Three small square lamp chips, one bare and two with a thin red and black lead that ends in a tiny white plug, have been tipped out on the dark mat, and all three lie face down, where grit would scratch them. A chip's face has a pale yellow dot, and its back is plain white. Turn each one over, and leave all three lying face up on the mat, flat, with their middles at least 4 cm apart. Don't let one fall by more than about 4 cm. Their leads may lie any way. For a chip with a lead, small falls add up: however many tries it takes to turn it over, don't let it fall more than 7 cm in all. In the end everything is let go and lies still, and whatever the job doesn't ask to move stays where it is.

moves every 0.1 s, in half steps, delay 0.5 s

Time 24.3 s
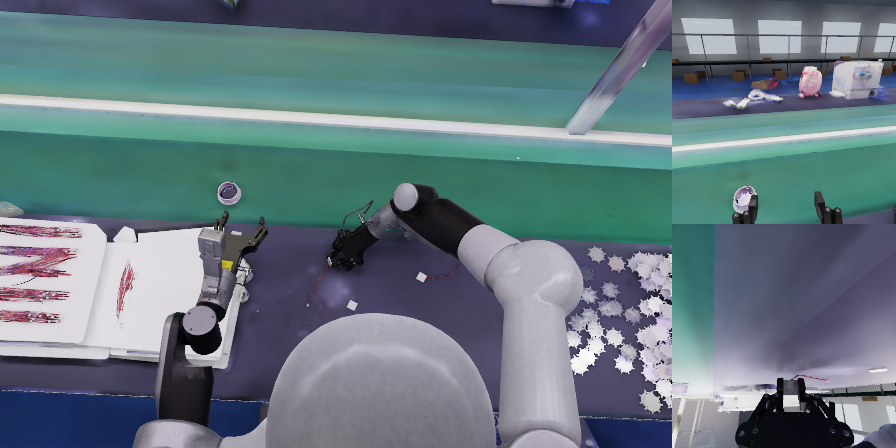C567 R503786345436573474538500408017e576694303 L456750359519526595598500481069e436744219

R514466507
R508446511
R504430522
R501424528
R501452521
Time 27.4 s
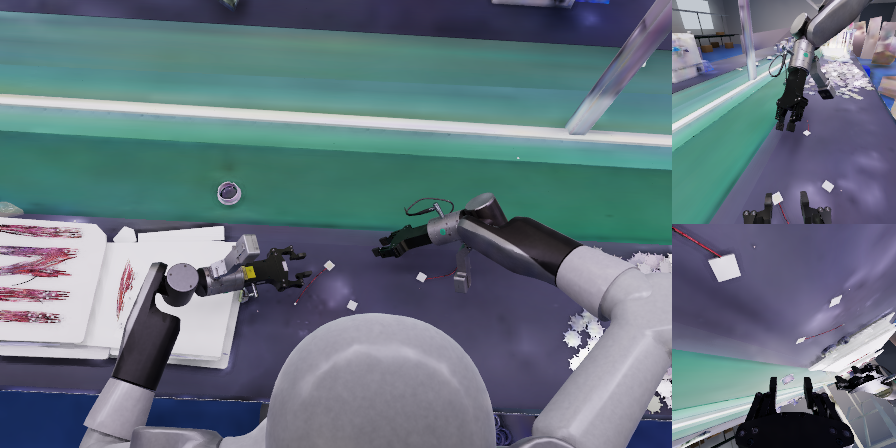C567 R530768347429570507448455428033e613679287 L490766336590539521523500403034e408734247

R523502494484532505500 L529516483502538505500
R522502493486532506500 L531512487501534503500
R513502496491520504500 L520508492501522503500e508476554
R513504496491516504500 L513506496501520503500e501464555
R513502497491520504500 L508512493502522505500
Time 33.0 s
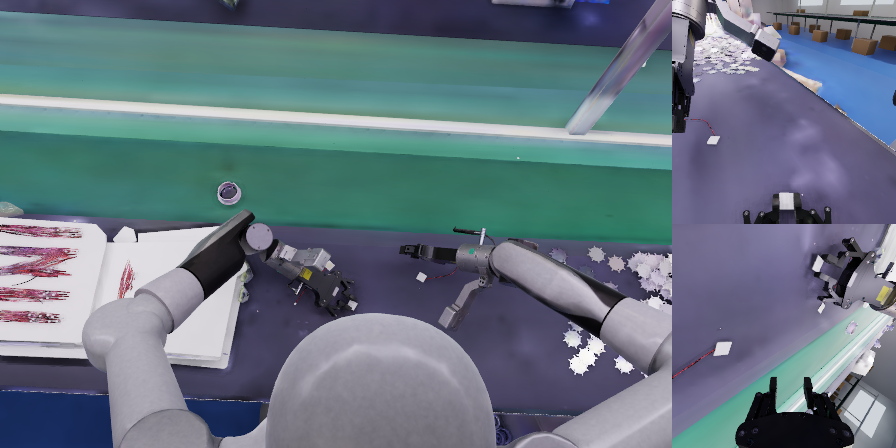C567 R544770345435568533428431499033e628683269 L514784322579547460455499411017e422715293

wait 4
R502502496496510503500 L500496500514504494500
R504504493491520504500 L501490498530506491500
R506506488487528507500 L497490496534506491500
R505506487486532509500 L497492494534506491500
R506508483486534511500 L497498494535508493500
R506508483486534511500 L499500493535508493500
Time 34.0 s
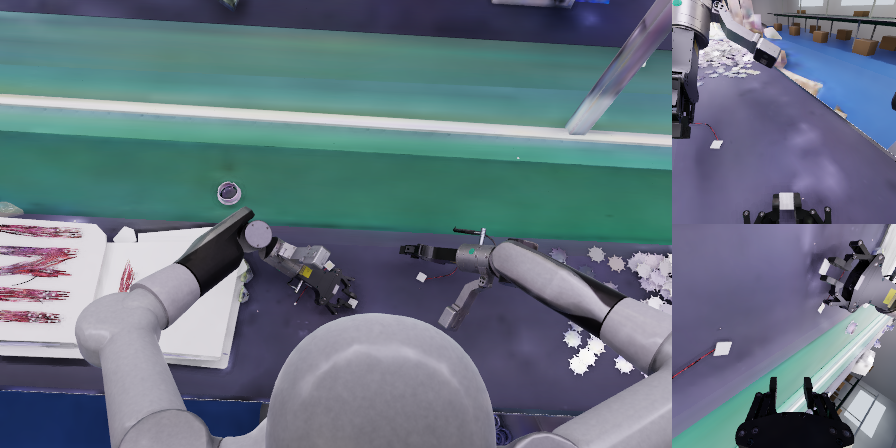C567 R544770345435568534428431502033e628683269 L513783322579547461454504412017e419712294

R506508485486532511500 L501498494535510493500
R505508487485532512500 L499500493536510496500
R506508488486534513500 L502500496536510496500
R506508485487534511500 L503500495536510496500
R504506484486532513500 L504500497535510498500
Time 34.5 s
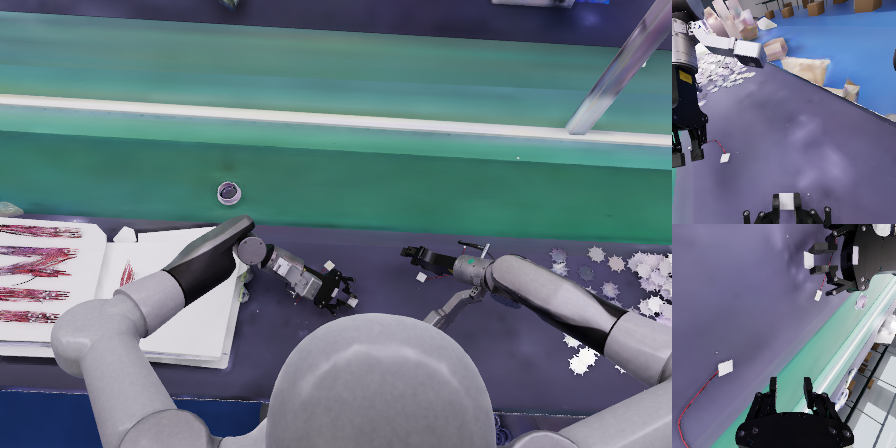C567 R545771343441568544439427530033e630684264 L513782322581552473450536421017e412709291

R503504486488532514500 L504502497534510500500
R506504489490534515500 L503502499536510500500
R504506488490534515500 L504500497536510500500
R504506488490532515500 L505500498535512502500
R502506488490532515500 L507502499535512502500e491508486
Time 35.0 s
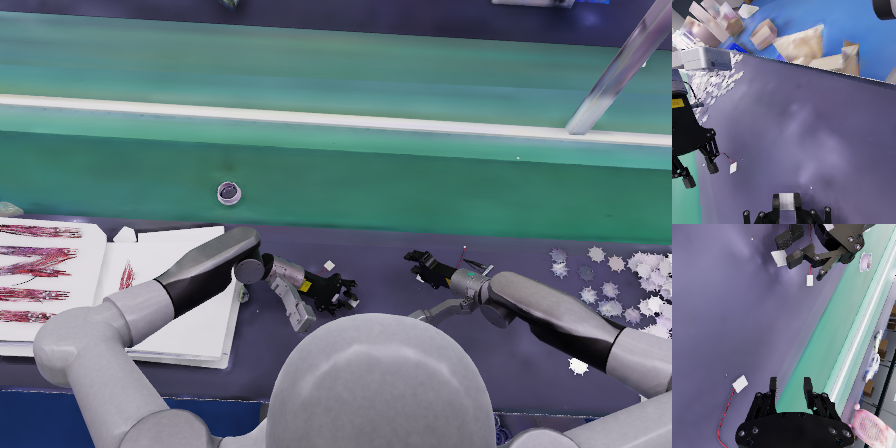C567 R546773340448568552460427555033e631686261 L514782321580557484445561443017e407708287

R506506489490534515500 L506502501534512504500e493510487
R503506490490532515500e499522488 L504502500532512503500
R501506489492532516500e499526488 L506500501534514504500
R502508488493534519500 L506502501534514509500
R500508487493532519500 L509502500532514508500
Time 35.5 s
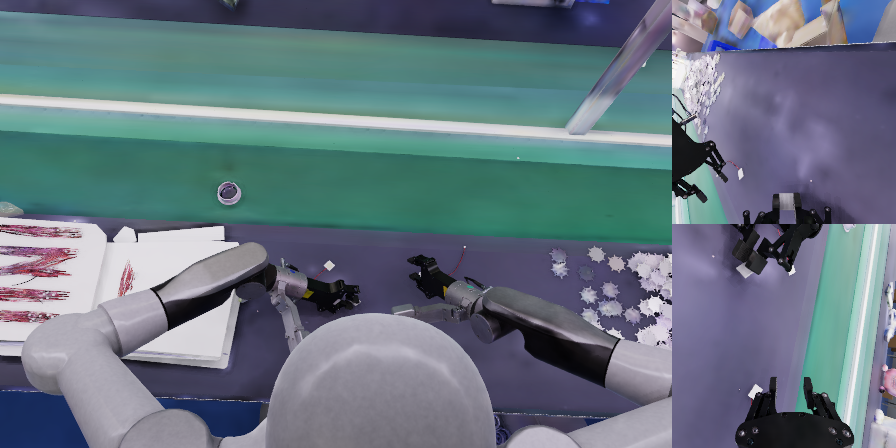C567 R547774338457566561490429570033e632689259 L515783321578562496439574472017e404708285

R499506488494532517500 L508500502532516508500
R501504489494532517500 L508502502533516510500
R499506488494532517500 L510500503533516510500
R500506491495532518500 L510500503532516512500
R498506490497532519500 L509502505532516512500
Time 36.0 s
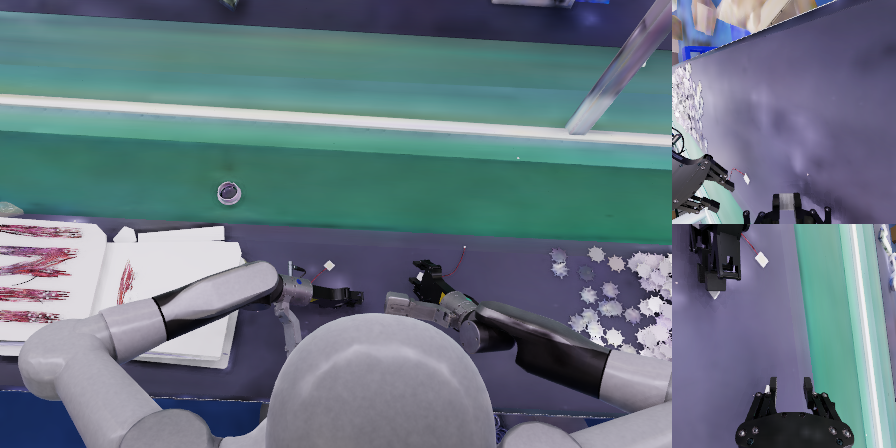C567 R548775336467565568523436573033e632694257 L516783322574567506433574504017e404708284

R499506488497532519500 L510500503531518509500
R497506487496532521500 L510502503531518509500
R498506490498532521500 L510500503531518509500
R500506491499532520500 L508502502531518509500
R501506489499532520500 L507502504532518512500
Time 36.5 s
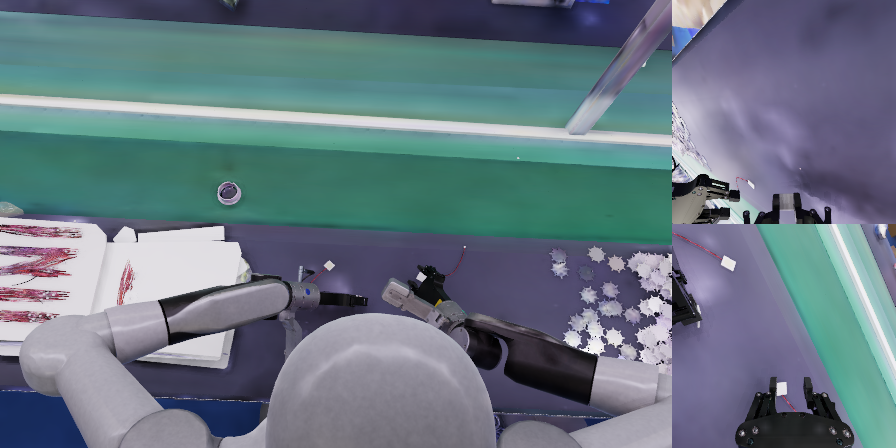C567 R550776334478564574554445563033e630700257 L517784323569571516429561535017e404707285

R500506491499532520500 L505502503531518514500
R498506490501532521500 L506500501530518511500e505504503
R500506491502532519500e481544484 L502502501529518513500e504504500
R503510490502532519500e482546479 L497506496528518515500
R502512488501534521500 L496506495528518515500
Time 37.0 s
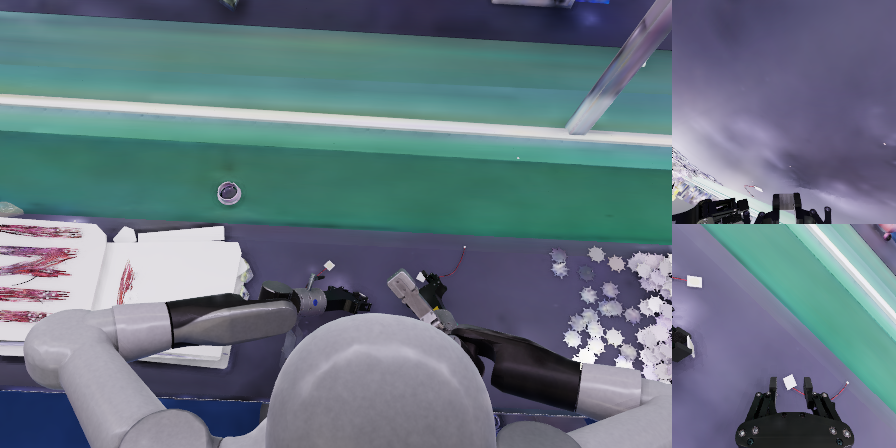C567 R550777332490562578580458544033e627707256 L519785324565571526432540561017e406707287

R504510488503532520500 L494508495528516516500
R502508492503532520500 L492510494526516516500
R505508491503532520500 L487508486513510509500
R502508492505532521500e467550467 L477510484
R502508492506532519500e463558449 L472506485500500500518
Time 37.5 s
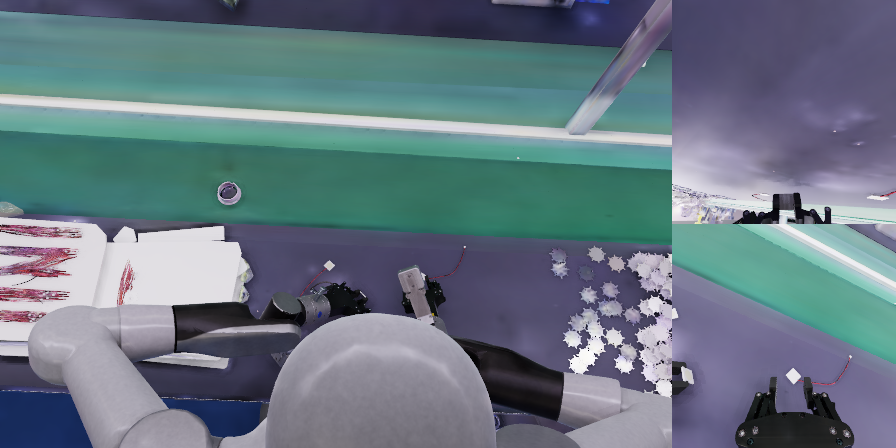C567 R551778330502560580595474517033e622717254 L518786325562571535440513579017e407707288

R503514486504532518500 L471504483500500500518
R502512488503526515500 L473494482500500500513
R504512488503520513500 L475486483
R504508493502512505500 L484466496
R504506497e477520461 L495454506
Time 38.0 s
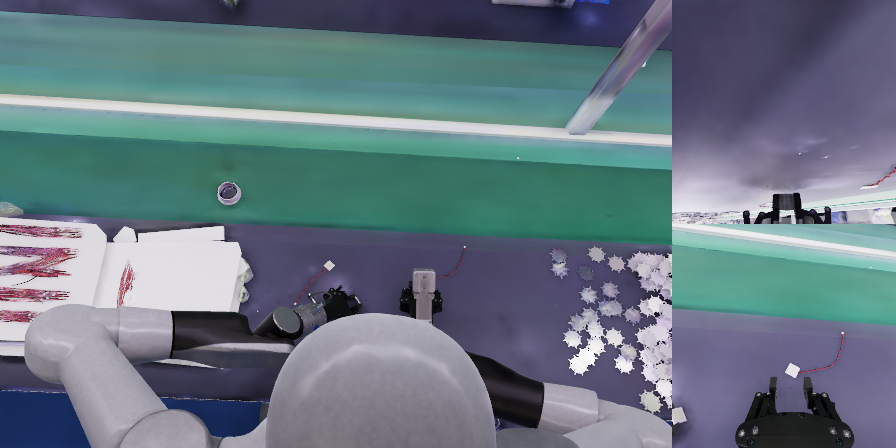C567 R551779329514557581599492488033e616727249 L514788322559571538446500584021e405705287

R504504497e480516460 L502458510
R503506495 L504468513
R502504496 L502472517
Re483510471 L504474518
Re478514459 L504478513
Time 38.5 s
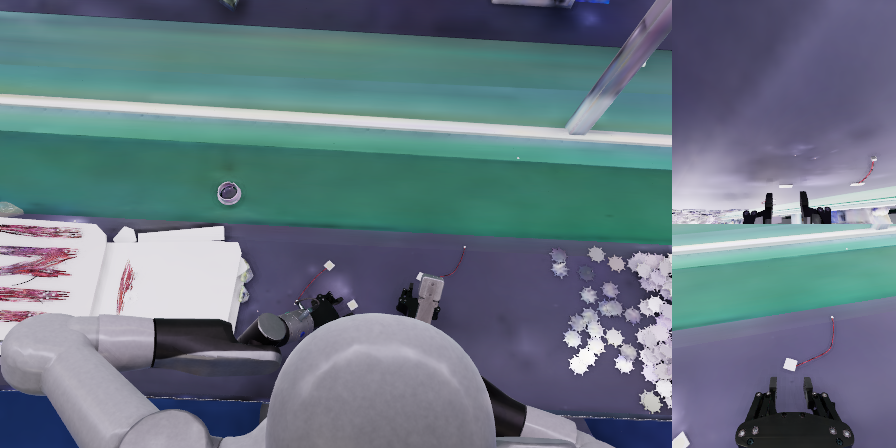C567 R551779328521556580597500475033e608736238 L509783319559571538446500584033e400702284

R501506494 L504482509
L504484509
Re476512463 L503486511
Re469514455 L503484511
R502506496 L504486509
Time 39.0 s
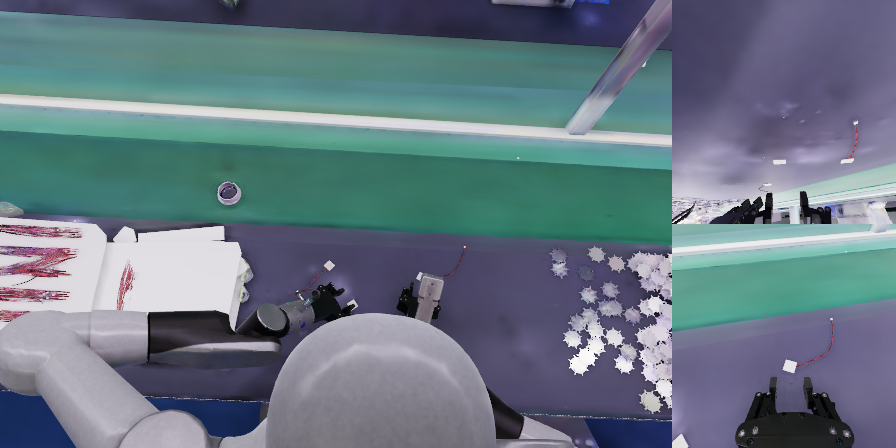C567 R552780327521556580597500474033e605738232 L510776322559571538446500584033e399699284

L504490505
Re487504482 L502496501
Re488504480
hold
hold
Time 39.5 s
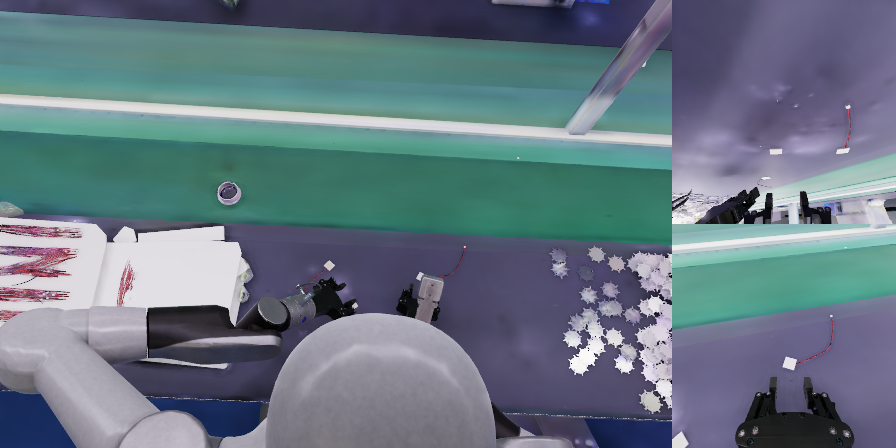C567 R552780327521557580596501474033e601740226 L510773324559571538446500584033e399698285

hold
hold
hold
hold
hold
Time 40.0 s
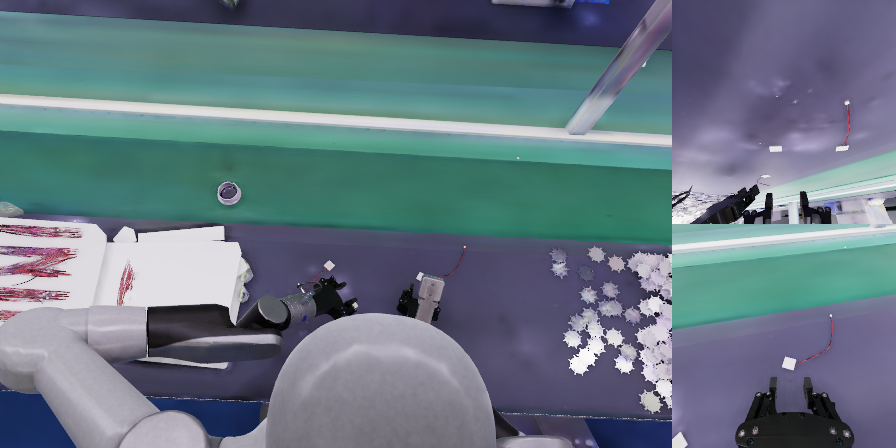C567 R552780327521556580596500474033e600741225 L510773324559571538446500584033e399697285

R504502518500510500500 L478490511
R508506538500520500500 L454482524
R506506541500524500500e417536504 L438474533
R505508534501524503500e409532493 L435470534
R502516522498522504500 L439470531
R503516515499518502500 L439470531
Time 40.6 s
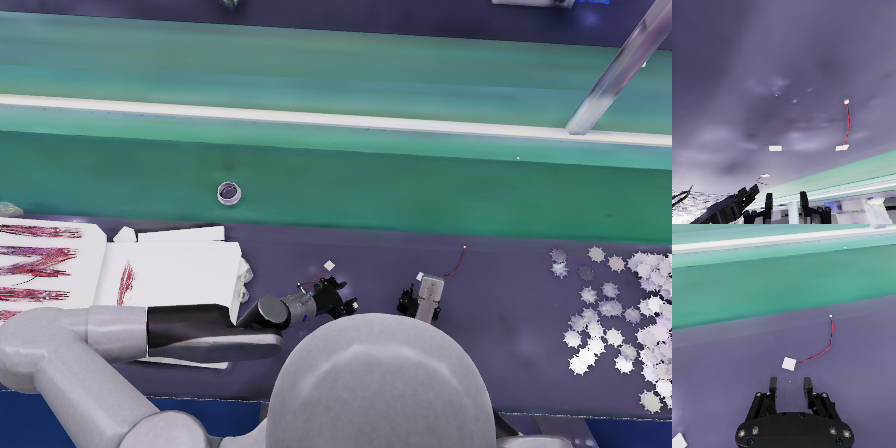C567 R552781328524557579596500471033e596742225 L510772324560571537446501584033e397696284

R503510513502518501500e433512495 L436470532
R502510510502516501500e429510486 L438472533
R496518500498508504500 L442480533
R500512500 L450486528
R503508499e478500486 L457490523
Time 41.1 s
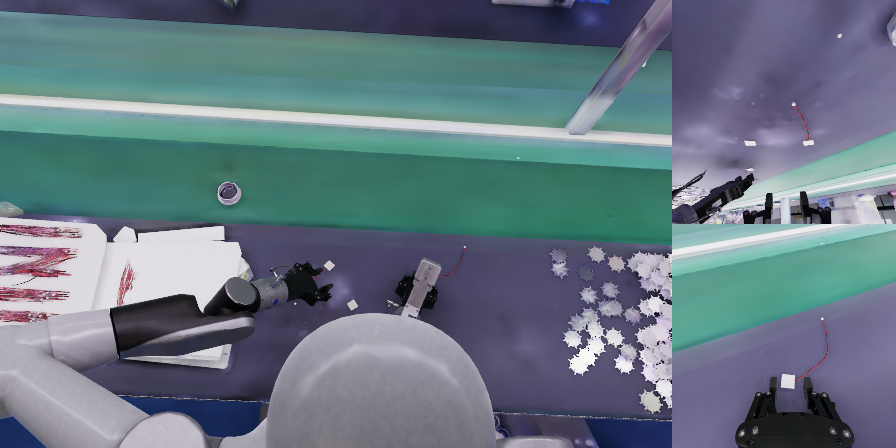C567 R554784335538557573589500454033e581748226 L495765331560571537447501585033e390689276

R501508498e472500484 L466492518
R498510495 L474494516
R501506498 L479498514
R500504500 L483502511
Re485500494 L484504510
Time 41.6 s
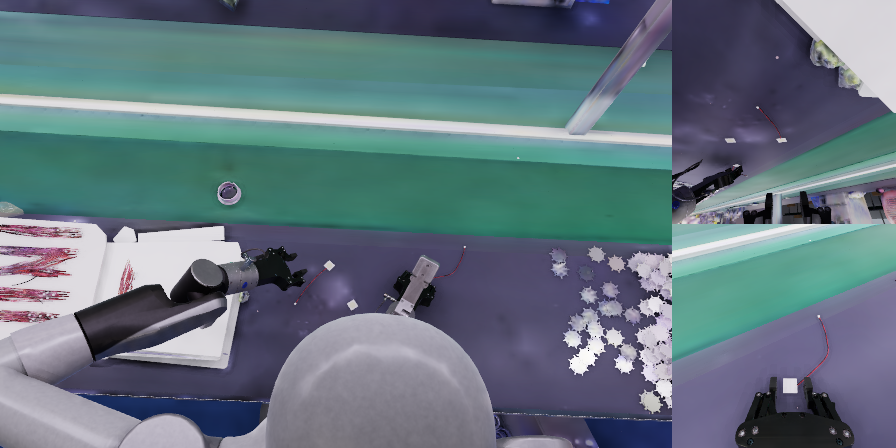C567 R555786337543556571586500448033e572750224 L482761337559571538446500584033e385684269

R500502500e483500494 L483504507
R499504497 L483506507
R500504500 L485506508
L488506505
L493504501
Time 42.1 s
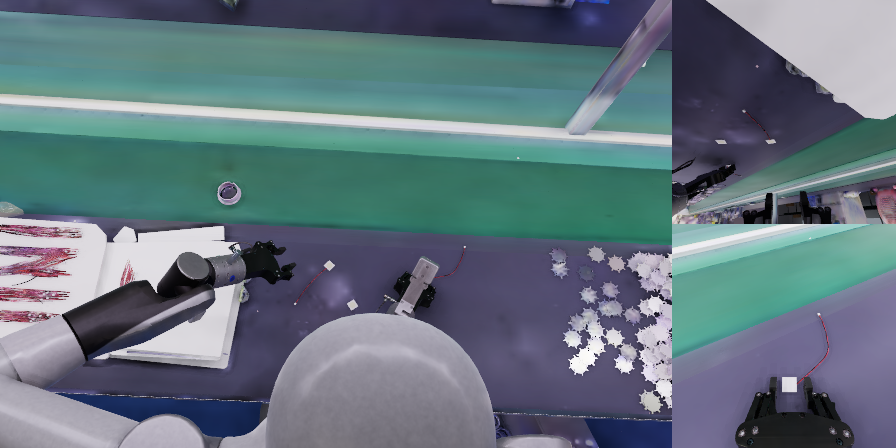C567 R555787337543556571586500448033e569749222 L478760340559571538446500584033e384683267

L496502498
L498502499
hold
hold
R500502500
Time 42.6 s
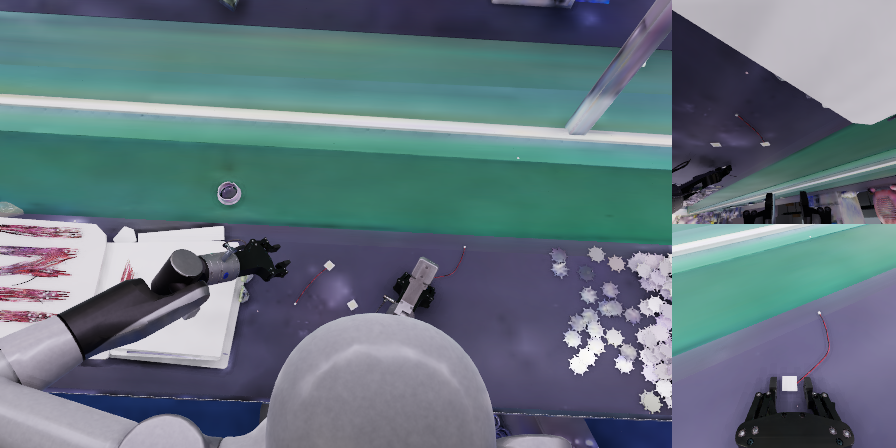C567 R554788336543557571585500448033e567749221 L475761341559571538446500584033e384683266

R500504500
R500504500498500499478
R500504500498500499478
R501502498500500500485
R501502498500502500495
R501502498500500500495
R501502498500500500495
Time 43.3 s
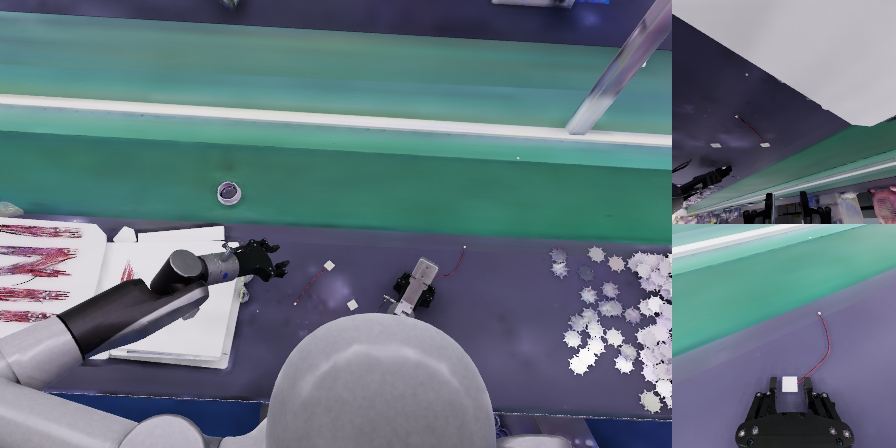C567 R554788337543556571585500448027e567749221 L475761341559571538446500584033e384682266

R501492498500500500505
R499482497
R500472500
R497468501
R497480501
R497492501e489500494
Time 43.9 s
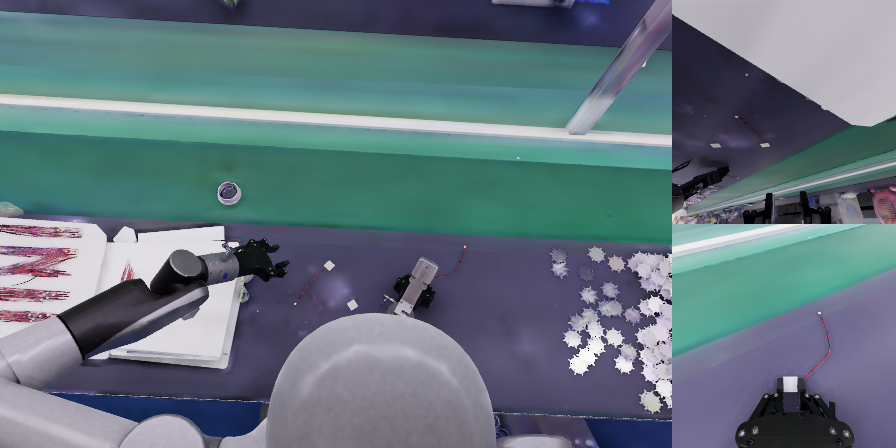C567 R555788337543556571585500448017e567749222 L475761341559571538446500584033e384682266

Re489500494
hold
hold
hold
hold
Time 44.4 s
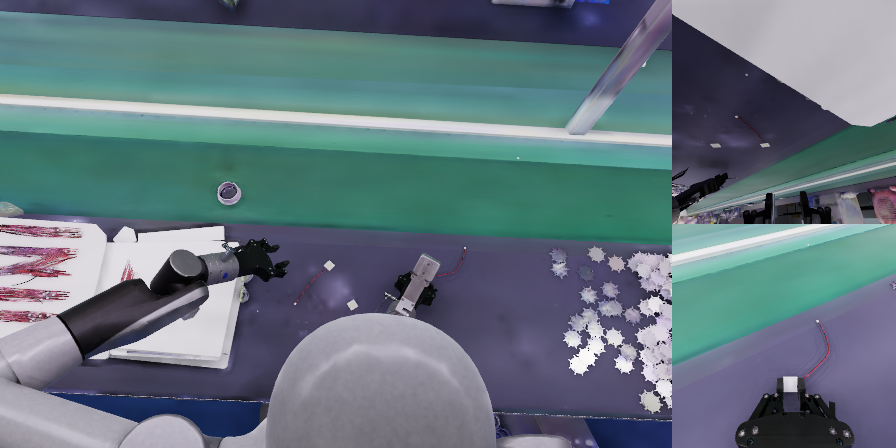C567 R555783337543556571585500448017e567749221 L475761341559571538446500584033e384682266

R500494504493490492500
R499492506484480483500
R501488512484474478500
R501490512485472477500
R501492512485472477500e519500512
R499494511487474477500e514500512
R500496509486476479500
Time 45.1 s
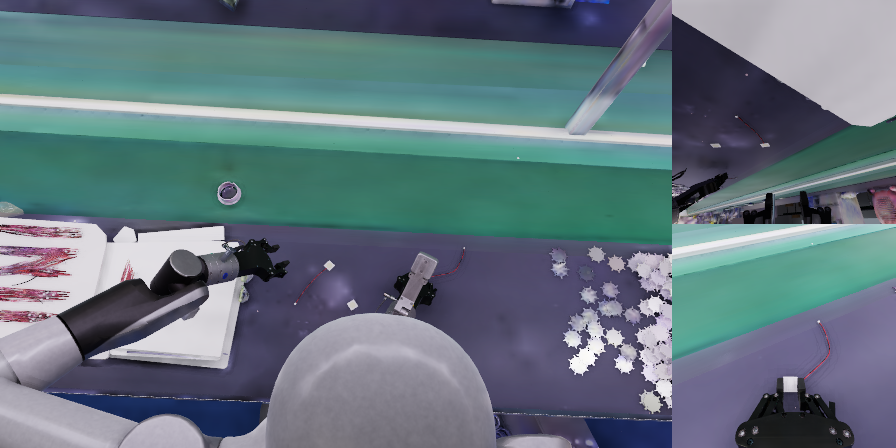C567 R554783337542558570588492454017e567749222 L475761341559571538446500584033e384683266

R500496509485472477500
R499496511485472477500
R500496509488472476500
R499496511488472476500
R502498510488472476500
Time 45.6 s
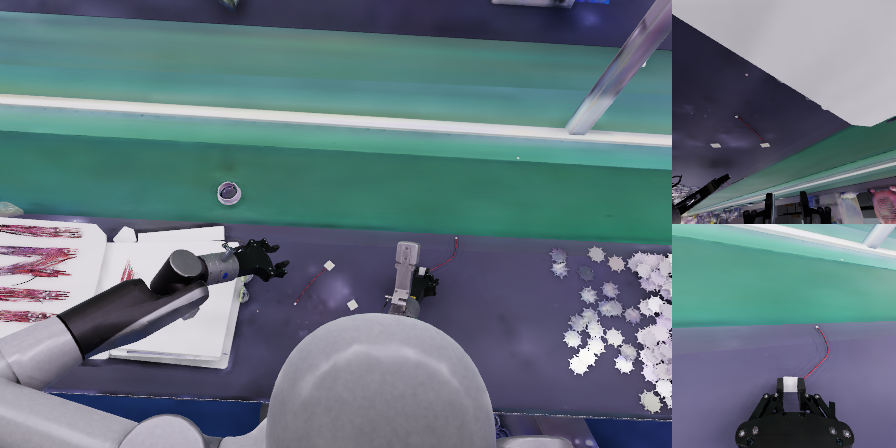C567 R554782339537561571593468479017e573749226 L475761341559571538446500584033e384683266

R500496509488472476500
R501496507488472476500
R501496507488472476500
R509490514490472472500
R510488516492470471500
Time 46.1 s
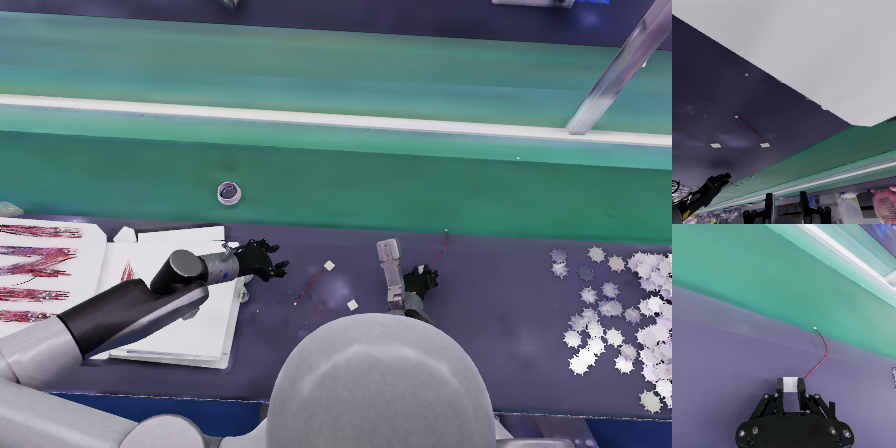C567 R554782340532563571585448508017e584747234 L475761341559571538446500584033e384683266

R510488516491470473500
R510492512491472473500
R509486514494472472500
R506492510491470473500
R507490513491470473500
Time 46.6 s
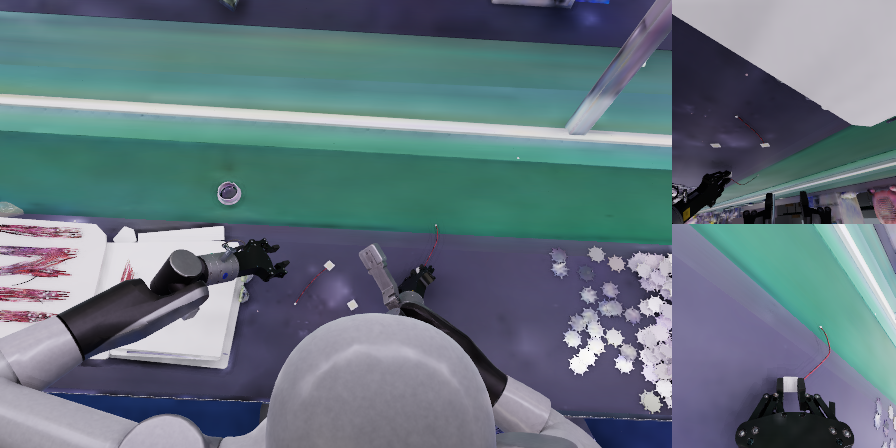C567 R552783340526567570568436536017e600737252 L475761341559571538446500584033e384683266

R507490513493470474500
R505488512492470476500
R504490509492472476500e489408569
R503490511493470474500
R500490509493468474500
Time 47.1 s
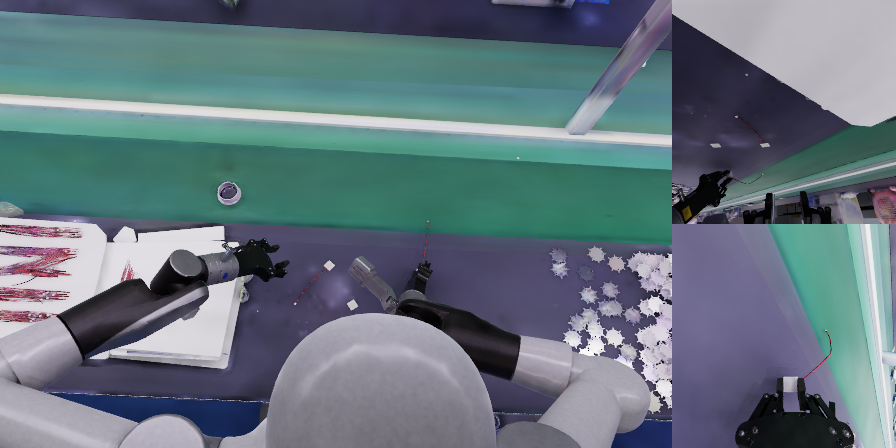C567 R552784340523569568541429558017e609719273 L475761341559571538446500584033e384683266

R502492505492470476500
R500492504492470476500e461418550
R500492504493470474500e453418548
R499490506493468474500
R501494503492470476500
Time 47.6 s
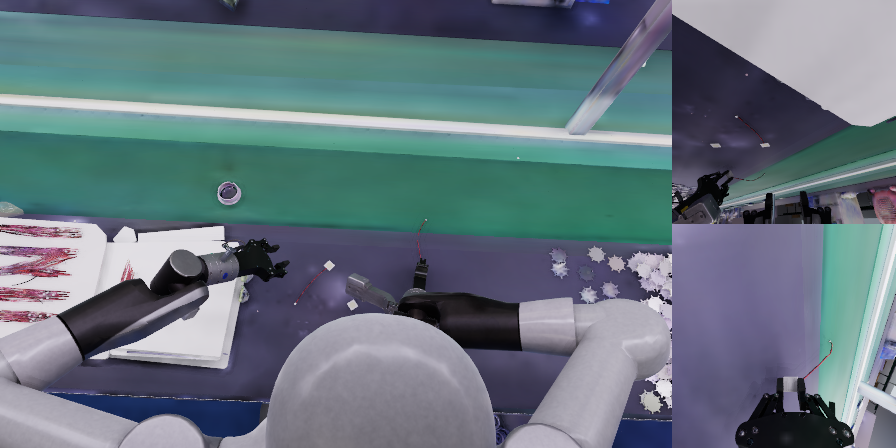C567 R553784340520571568508430571017e607698288 L475761341559571538446500584033e384683266

R502494501494470477500
R500494500495470475500
R501496498495470475500
R500496500495468475500
R502496496496468473500
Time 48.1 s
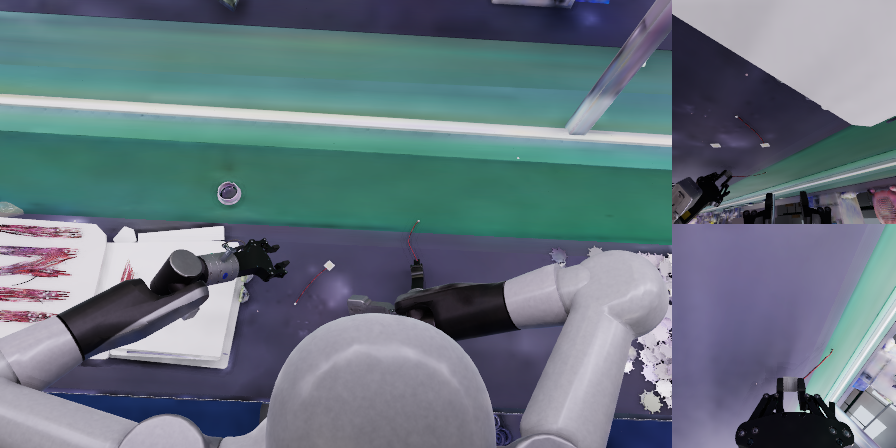C567 R553784339517573566474439575017e597681298 L475761341559571538446500584033e384683266

R505498496496470473500
R505504491495472475500
R508506488494474477500
R509506487492474476500
R509506487493474474500
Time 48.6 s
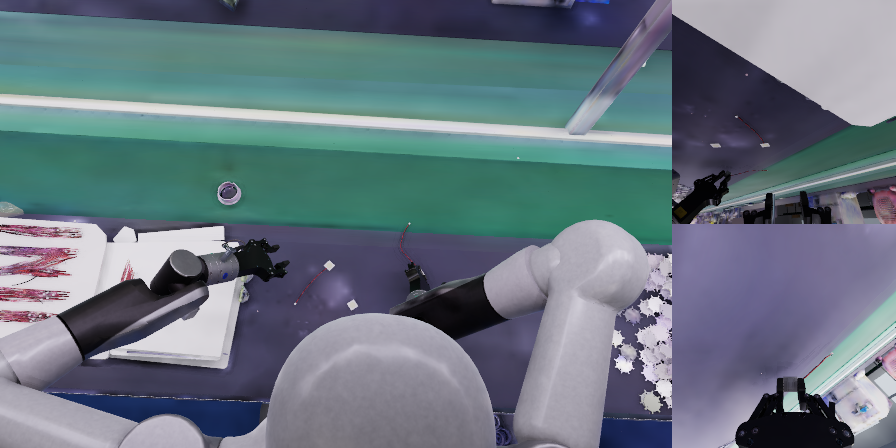C567 R552784338515573567441452565017e587671302 L475761341559571538446500584033e384683266

R506506488495474475500
R505506487494474477500
R506508488493474474500
R508508488493474474500
R506508489494476477500e516514495
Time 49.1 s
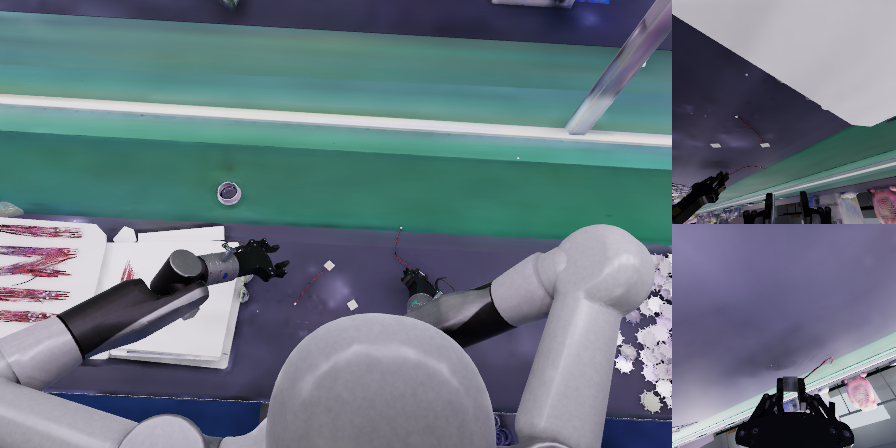C567 R553784337514572568417471547017e590673301 L475761341559571538446500584033e384683266

R506508492496478478500
R502510488497488487500
R500512487e517526493
R500508482498500499518e526530489
R502506479497502501518
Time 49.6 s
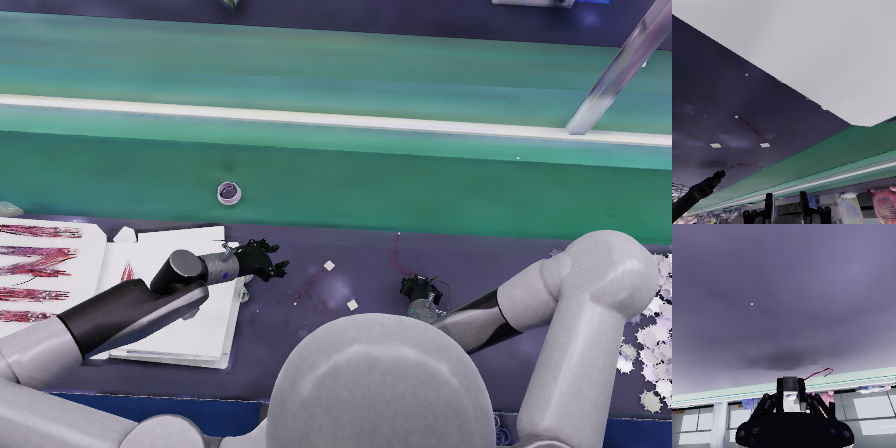C567 R553785334513573567403494525017e593676300 L475761341559571538446500584033e384683266

R498496483499500502514
R498488486e522510489
R502464496e534496482
R504448505
R504430527
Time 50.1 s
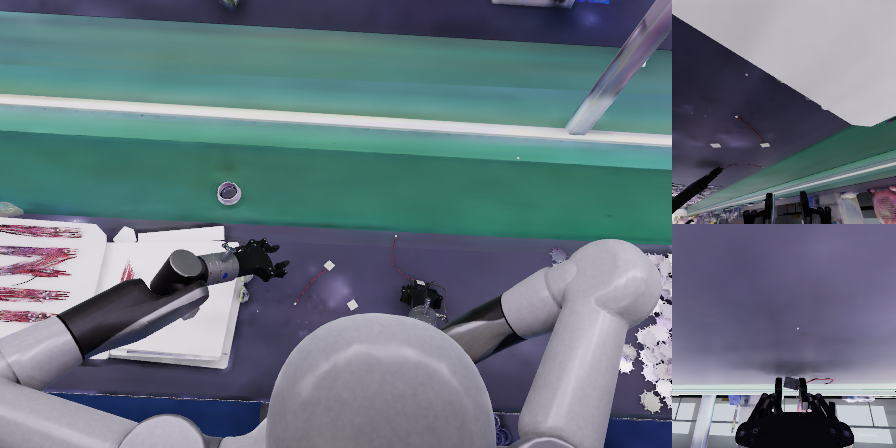C567 R553787330514573567402500520031e597680299 L475761341559571538446500584033e384683266

R507424539
R502450530e528478481
R502478514e514500489
hold
hold
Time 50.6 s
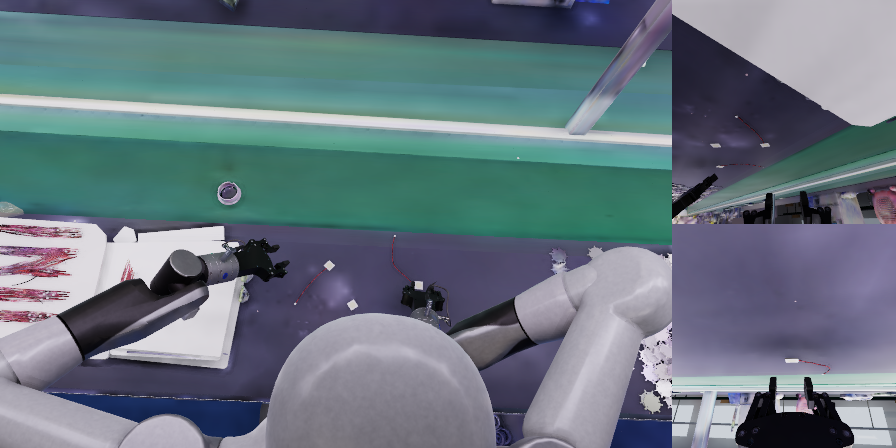C567 R553778330513574566402500519034e602678296 L475761341559571538446500584033e384683266

hold
hold
hold
hold
hold
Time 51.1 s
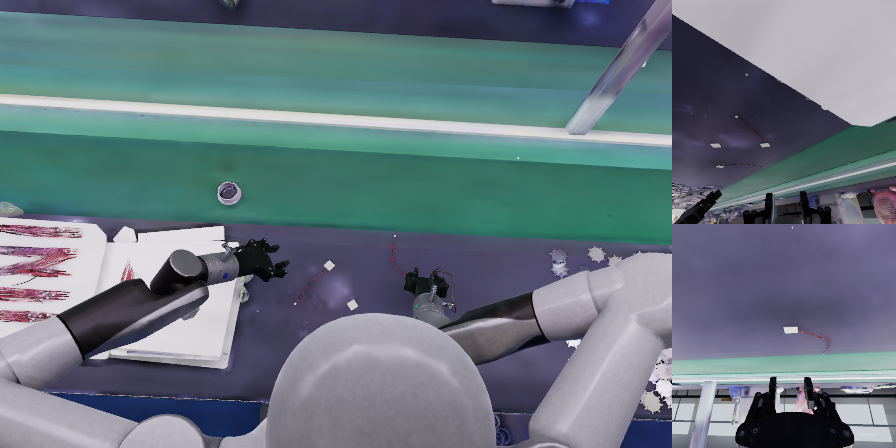C567 R553772333513573567402499520034e606673293 L475761341559571538446500584033e384683266

hold
hold
hold
hold
hold
